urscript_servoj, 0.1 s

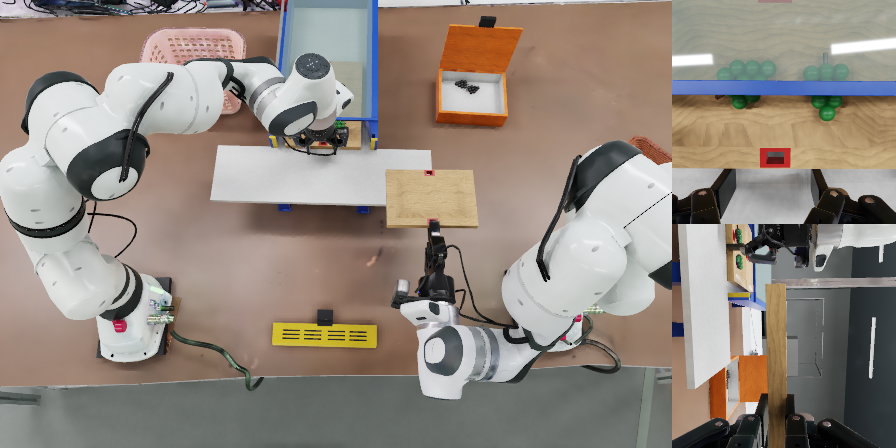R joints 96 8 25 -149 -58 75 71, 89 -214 257, 100 -6 -1, 1 0 100, 16. L joints -57 19 1 -116 2 137 -54, 363 36 144, 3 -1 -100, -3 -100 1, 66. Camera -304 -4 1267, 38 1 -93, -2 -100 -1
servoj([1.6800, 0.1338, 0.4433, -2.5972, -1.0162, 1.3007, 1.2465]) # right
rq_move(208) # right
servoj([-0.9965, 0.3385, 0.0194, -2.0228, 0.0405, 2.3957, -0.9362]) # left
rq_move(64) # left

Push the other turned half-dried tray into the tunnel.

rq_move(254) # right
servoj([-0.9785, 0.3725, 0.0094, -1.9649, 0.0137, 2.3434, -0.8907]) # left
rq_move(65) # left
